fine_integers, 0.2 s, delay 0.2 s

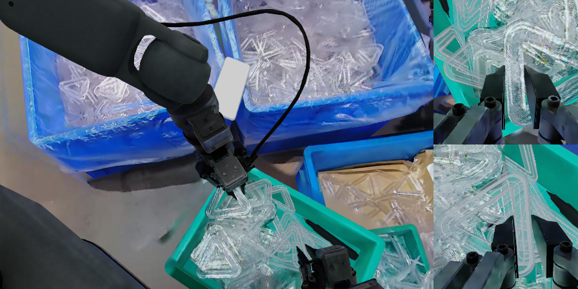R 313 -306 521, 39 51 -77, 79 -62 0, 16. L 324 -149 545, -9 -48 -87, -91 39 -13, 16. Camera 159 -218 1208, 31 23 -92, 59 -80 0
31336,-30607,52097,-24296,-11777,-8796,1558,32376,-14877,54472,14740,-23134,5304,1563

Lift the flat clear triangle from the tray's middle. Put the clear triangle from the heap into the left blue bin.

33080,-28358,55529,-23011,-10827,-9345,0,34160,-8728,55360,15224,-22984,5157,0
